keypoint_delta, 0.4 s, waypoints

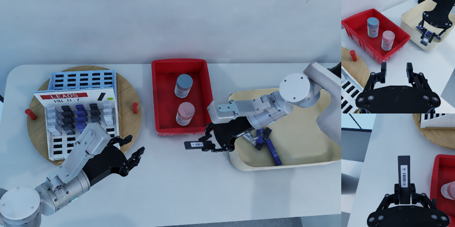R 159 696 190, -63 74 -25, -26 10 96, 19. L -26 644 162, 69 43 58, 70 -19 -69, 35. Camera 868, 9 93 36, 100 -10 0

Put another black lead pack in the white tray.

R481510495479481507485479481 L512515510525474461539474483
